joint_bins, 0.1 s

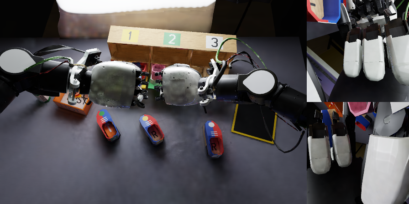R joints -15 -73 70 -111 31 -8, 485 -16 127, 8 6 -99, -3 -100 -7, 38, tips 39 103 69, 43 40 74, 22 73 5, 37 71 -9, 48 71 -25. L joints 8 -52 72 102 -64 14, 440 120 196, -11 -12 -99, -15 -98 13, 37, tips 44 -103 71, 44 -39 74, 22 -72 11, 34 -72 -3, 47 -70 -18. Camera 173 51 726, 40 1 -92, 2 -100 0

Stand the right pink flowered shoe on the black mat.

126 139 120 142 133 112 56 128 128 128 128 128 128 128 128 128 128 128 128 128 128 128 126 121 128 131 133 123 54 128 128 128 128 128 128 128 128 128 128 128 128 128 128 128
